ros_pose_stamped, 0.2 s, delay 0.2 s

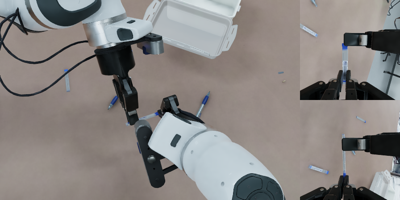R 268 -42 168, 64 28 -72, 67 24 70, 4. L 254 29 170, -66 -24 -71, -65 -29 71, 10. Camera 0 -3 799, 43 -1 -90, 0 -100 1
right_pose: {position: {x: 0.2675, y: -0.0419, z: 0.1679}, orientation: {x: 0.526, y: 0.763, z: 0.320, w: 0.198}}
right_gripper: {position: 0.0037}
left_pose: {position: {x: 0.2543, y: 0.0295, z: 0.1702}, orientation: {x: 0.770, y: -0.510, z: -0.228, w: 0.307}}
left_gripper: {position: 0.0098}

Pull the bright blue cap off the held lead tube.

right_pose: {position: {x: 0.2774, y: -0.0648, z: 0.1683}, orientation: {x: 0.525, y: 0.762, z: 0.323, w: 0.199}}
right_gripper: {position: 0.0023}
left_pose: {position: {x: 0.2540, y: 0.0293, z: 0.1702}, orientation: {x: 0.770, y: -0.511, z: -0.228, w: 0.307}}
left_gripper: {position: 0.0083}
